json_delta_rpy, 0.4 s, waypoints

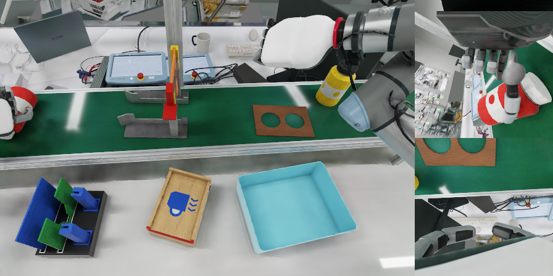R 717 -217 402, 48 -11 -87, 8 99 -8, 20, tips -26 101 205, -24 139 209, -33 93 138, -54 91 136, -77 93 132. L 663 558 260, 71 29 -64, 16 -95 -26, 94, tips 5 71 206, 4 186 204, 21 107 130, 41 110 127, 63 116 119. Camera 182 11 825, 56 -6 -83, -4 -100 5

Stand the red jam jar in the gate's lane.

{"right": {"position": {"x": 0.0, "y": 0.0, "z": -0.1}, "grip": 0.25, "thumb": {"thumb_x": 0.1, "thumb_y": 0.8, "thumb_z": -0.4}, "index": {"index_x": 0.1, "index_y": -0.6, "index_z": -0.3}, "middle": {"middle_x": 0.0, "middle_y": 0.0, "middle_z": 0.1}, "ring": {"ring_x": 0.0, "ring_y": 0.0, "ring_z": 0.2}}, "left": {"position": {"x": 12.1, "y": 5.3, "z": -29.3}, "rotation": {"roll": -0.1, "pitch": 0.1, "yaw": 0.0}, "grip": 0.96, "thumb": {"thumb_x": 0.0, "thumb_y": 0.2, "thumb_z": 0.0}, "middle": {"middle_x": -0.1, "middle_y": 0.0, "middle_z": -0.2}, "ring": {"ring_x": 0.0, "ring_y": 0.0, "ring_z": -0.1}, "little": {"little_x": -0.1, "little_y": 0.0, "little_z": -0.2}}}
